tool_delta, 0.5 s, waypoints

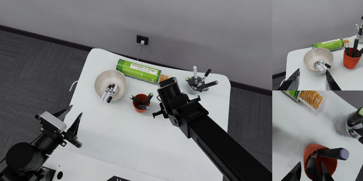R 151 656 175, 17 90 41, 92 -29 27, 29. L -202 567 124, 51 18 84, 84 9 -53, 39. Camera 780, 0 94 33, 100 0 0

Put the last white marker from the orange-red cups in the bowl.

R500500503500500500474 L500500500500500500501
